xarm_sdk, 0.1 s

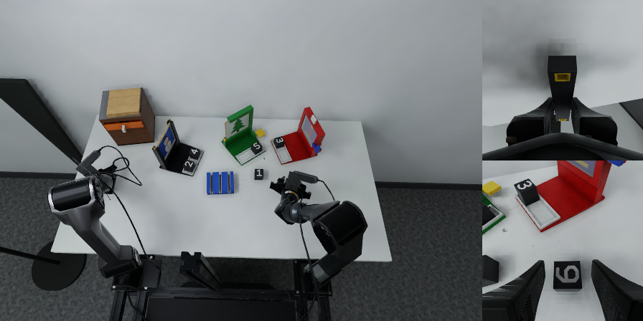R 321 -235 58, 74 -19 -64, -25 -97 -1, 52. L 314 507 35, 37 56 -74, -84 55 0, 19. Camera -98 -50 1001, 47 1 -88, 3 -100 1
right.set_servo_cartesian([321.1, -235.0, 57.5, -179.2, -50.1, -15.3])
right.set_gripper_position(440)
left.set_servo_cartesian([313.9, 507.2, 35.0, -179.8, 42.4, -123.2])
left.set_gripper_position(165)

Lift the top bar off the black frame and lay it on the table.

right.set_gripper_position(445)
left.set_servo_cartesian([311.4, 504.4, 20.9, -179.9, 42.0, -123.5])
left.set_gripper_position(0)
